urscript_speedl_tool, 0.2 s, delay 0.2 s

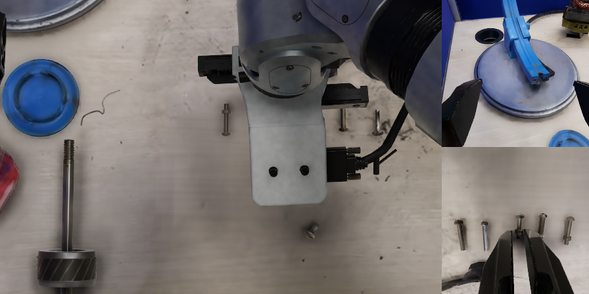R 18 681 61, 1 98 -22, -100 0 -2, 8. L -221 602 124, 26 31 91, 96 -2 -26, 82. Camera 694, -4 100 5, 100 4 0

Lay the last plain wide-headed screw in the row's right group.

speedl(in_tool([-0.003, -0.002, 0.001, 0.00, 0.00, 0.00]), a=5) # right
rq_move(190) # right
speedl(in_tool([0.000, 0.000, 0.000, 0.00, 0.00, 0.00]), a=5) # left
rq_move(0) # left
